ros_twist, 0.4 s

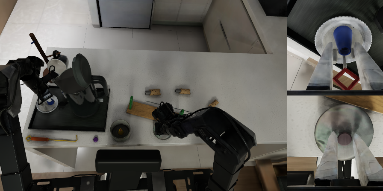R 272 -176 52, 31 2 -95, 2 -100 -1, 22. L 422 384 59, 3 -2 -100, -75 -66 0, 29. Camera -5 -3 871, 48 -9 -87, -2 -100 9

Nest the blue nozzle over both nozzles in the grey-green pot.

right_twist: {linear: {x: 0.000, y: 0.000, z: 0.000}, angular: {x: 0.00, y: 0.00, z: 0.00}}
right_gripper: {position: 0.009}
left_twist: {linear: {x: 0.000, y: -0.001, z: -0.001}, angular: {x: 0.02, y: -0.02, z: 0.00}}
left_gripper: {position: 0.011}
